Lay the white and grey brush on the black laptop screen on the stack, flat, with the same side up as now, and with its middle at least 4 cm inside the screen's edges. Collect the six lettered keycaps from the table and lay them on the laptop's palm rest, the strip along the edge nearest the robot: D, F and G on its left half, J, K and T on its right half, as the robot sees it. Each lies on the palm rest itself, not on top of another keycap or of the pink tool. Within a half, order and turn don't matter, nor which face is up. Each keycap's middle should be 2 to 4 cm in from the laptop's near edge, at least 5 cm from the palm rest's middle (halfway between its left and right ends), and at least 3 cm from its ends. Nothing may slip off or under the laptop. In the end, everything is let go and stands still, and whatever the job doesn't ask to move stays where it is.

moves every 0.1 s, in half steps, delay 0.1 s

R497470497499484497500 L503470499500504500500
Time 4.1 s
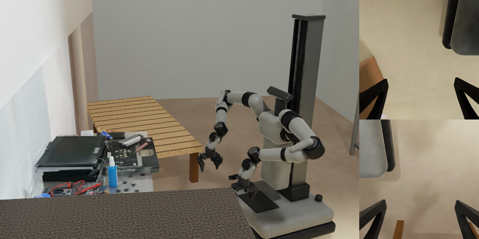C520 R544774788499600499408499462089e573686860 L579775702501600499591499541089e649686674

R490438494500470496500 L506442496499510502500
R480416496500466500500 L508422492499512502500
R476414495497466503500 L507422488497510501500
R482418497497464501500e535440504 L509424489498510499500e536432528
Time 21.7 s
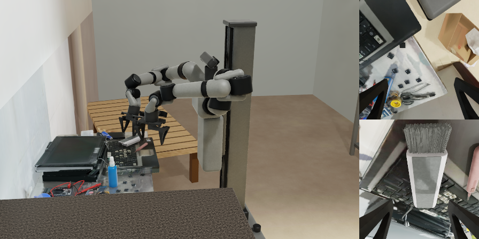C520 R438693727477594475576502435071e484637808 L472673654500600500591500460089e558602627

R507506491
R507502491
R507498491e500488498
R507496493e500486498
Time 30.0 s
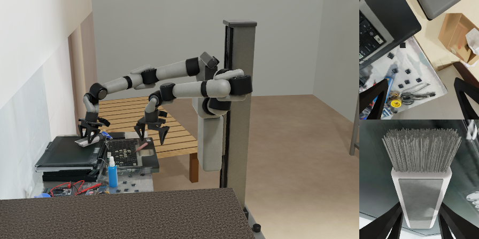C520 R392690698477594475578502437043e465626754 L472673654500600500591500459089e558602627

R503498494
hold
hold
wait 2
R500498502498502500526 L486498484500494502485
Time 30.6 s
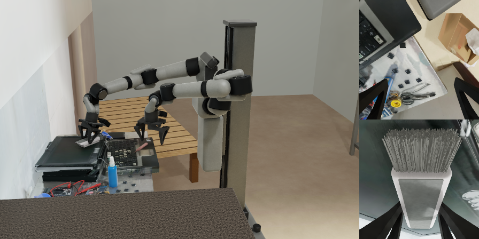C520 R393690696478594474578501438043e465626754 L472673654500600500591500459089e557602627

R500498500498502500526 L475498468500490502485
R498498500500500500520 L468504455500484500478
R496492501 L468512457500484500487
R501472506 L470532461500480500478
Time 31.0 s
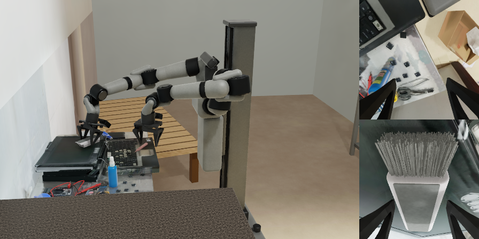C520 R393692696479594474578500437067e465626754 L468673648500600500594500467063e555602626

R504456511 L469546463500476500486
R510446528 L470560471500476500478
R513450547 L473568478500474500487
R511466550 L482560487500480498492
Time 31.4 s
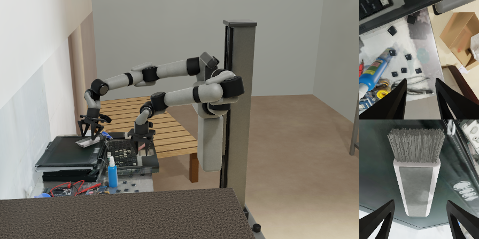C520 R395685698479594472579499439067e466623758 L462682641499600500599501484034e548604625

R513470561504512499500 L481556489498480498500
R523472564507518497500 L479560489500478500500
R524468570507520497500 L481566491500478498500
R521470574509524497500 L484570496503482496500
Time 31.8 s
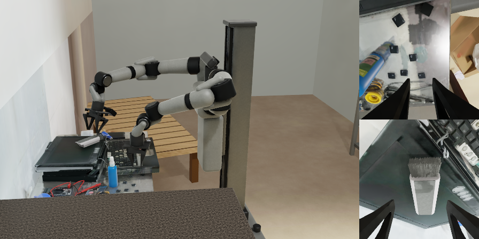C520 R399680708479595476574499432067e468618768 L457694637498600499600502499030e540607623

R525474577509530495500 L482570497502484498500
R519478558507522497500 L488556500502488498500
R517476559507524497500 L491544503
R523480564507530493500 L493538503
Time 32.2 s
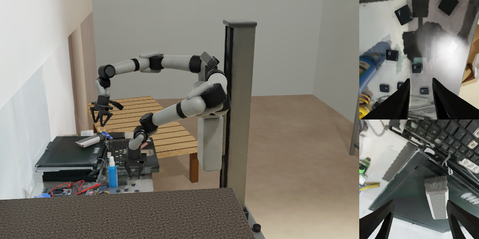C520 R404677721479596483561499421067e473611776 L454706636500600500600500509030e532611622

R513482547505522497500 L496526499
R509478548504524499500 L498510500
R517482559505530495500
R523480574505536493500 L496498501
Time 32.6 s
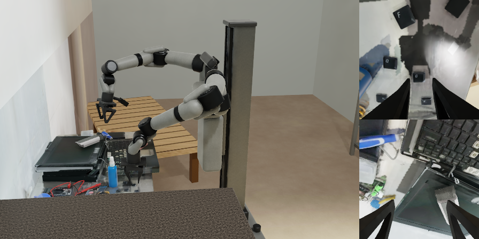C520 R410676730483598490547499412067e479605779 L454710636500600500600500509030e530613621

R517476575505538495500 L496498501
R519478572505538495500 L498498500
R520480570503538494500
R521482572503536492500
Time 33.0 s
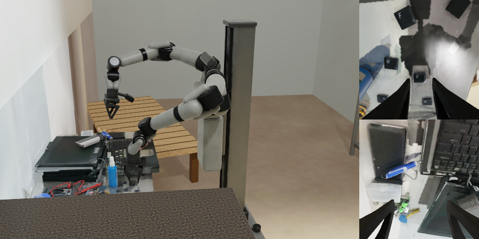C520 R415674744488599497523500403067e486599782 L453710636500600500600500509030e529613621

R521482574503536492500
R523484572501536492500
R525484573501536494500
R512484552500524498500 L498496500
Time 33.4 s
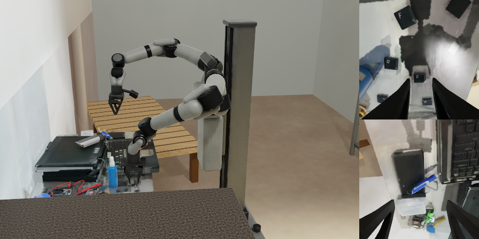C520 R421673757495600500498500400067e492596786 L453711636500600500600500509030e529613621

R513486547500518498500
R518490543499518496500
R517492545501518496500 L500496502
R514492543501516496500 L500496502
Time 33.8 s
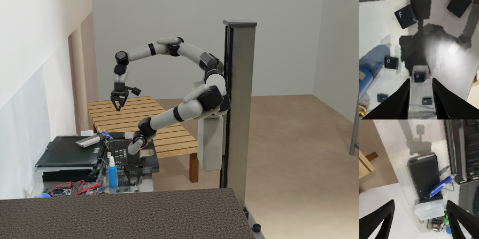C520 R424672767498600501484500401067e497595789 L453711636500600500600500509030e529613621

R507492521500508498500
R505492519500506500500
R505492521
R507492523500506500500
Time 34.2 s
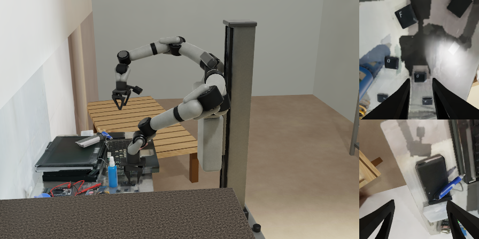C520 R426672771499600500478500402067e499595791 L453711636500600500600500509030e529613621

R505492519500506498500
R506494515
R504494515502504500500
R506494515
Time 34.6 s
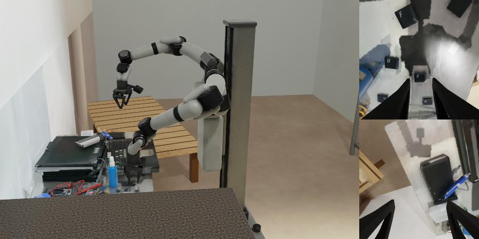C520 R427672774500600500475500403067e500595792 L453711636500600500600500509030e529613621

R506492515500504500500
R504494511
R503496507
R501494504
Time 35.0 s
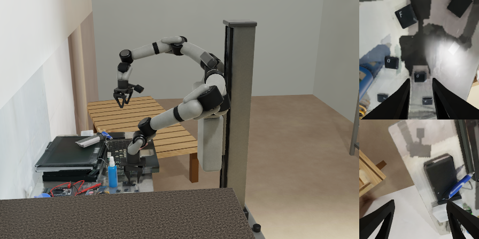C520 R428672776500600500473500404067e501595793 L453711636500600500600500510030e529613621

R502494502
R501494504
R501494504
R502496502
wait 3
L498504500
L498512500
L498512500
L501510496
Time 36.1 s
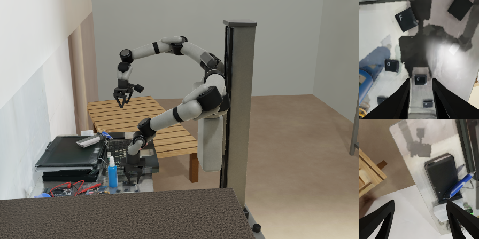C520 R428671777500600500472500404067e502595793 L453712637500600501600500509030e529614621

L499506496
L501506496
L501504496498500500492
L501504496498500500492
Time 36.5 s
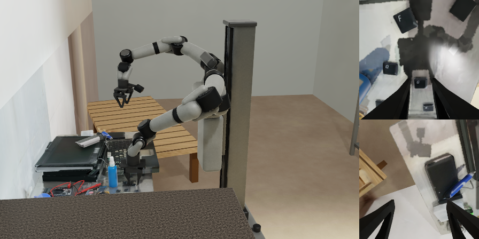C520 R428671777500600500472500404067e502595793 L453713637500600501600500509028e528614621

L501504496498500500486
L501504496500500500492
L501494494500500500495
L501484494
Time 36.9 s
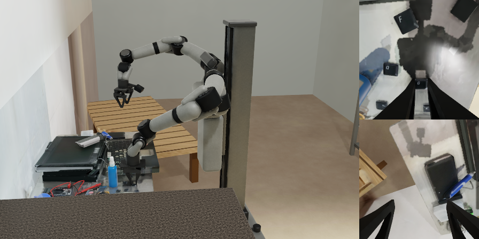C520 R428672777500600500473500404067e502595793 L453713637500600500600500509016e528614621

L501466496
L501450496
L498440498500500502507
L498438500
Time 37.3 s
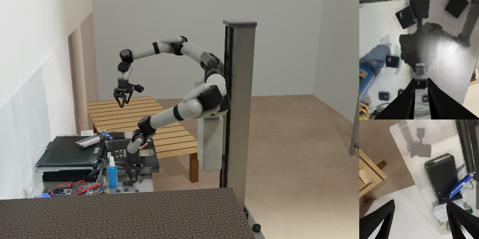C520 R428672777500600500473500404067e502595793 L453708636500600500600500509016e530612622

L502460502
L500480500
L504494501
L504496503
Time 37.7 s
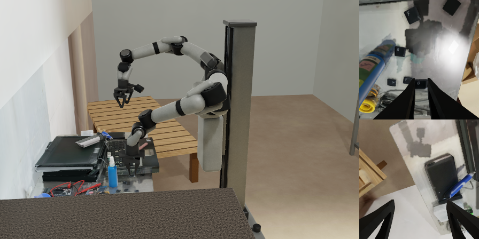C520 R428672777500600500473500404067e502595793 L452701636499600499600501509016e532610622

L504496501
L504498503
L502496500
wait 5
L507492523
L511486544500498500500
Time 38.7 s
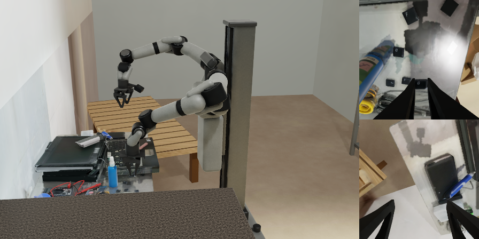C520 R428672777500600500473500404067e502595793 L453701637500600500600500509016e533609622

L517484563
L520486566498498500500
L518490566
L514492565500498500500
